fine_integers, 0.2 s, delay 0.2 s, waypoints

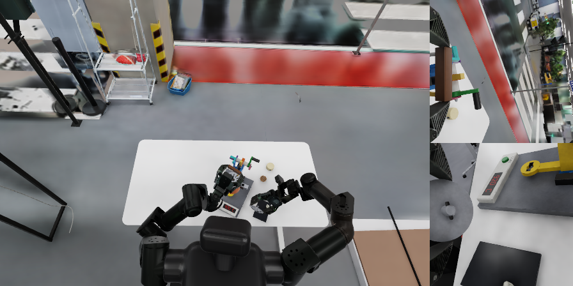R 334 -196 98, -20 65 -73, -30 -75 -58, 84. L 473 -73 308, 83 -45 -33, -51 -85 -14, 74. Camera -109 45 1399, 56 -1 -83, 2 -100 2
33366,-19551,9803,-24136,2890,3902,8372,47296,-7303,30799,22884,-7589,16825,7364

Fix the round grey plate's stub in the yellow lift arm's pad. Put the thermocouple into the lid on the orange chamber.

33436,-19595,9834,-24149,2882,3876,4245,45308,-9181,29867,22998,-6156,16443,3303
